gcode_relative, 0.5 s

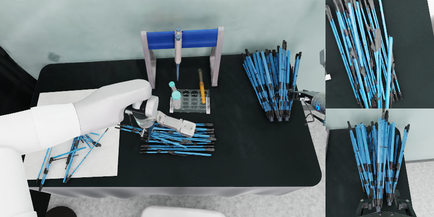R 531 -396 182, 64 -2 -77, -5 -100 -2, 40. L 413 115 97, 0 3 -100, -97 24 0, 19. Camera 152 -11 876, 42 10 -90, 3 -100 -9

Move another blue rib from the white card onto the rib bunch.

T1 G91 G1 X0.0 Y0.0 Z0.0 A0.0 B0.0 C0.0 S39.5
T2 G91 G1 X1.2 Y-62.7 Z-15.2 A0.1 B0.1 C10.3 S0.0
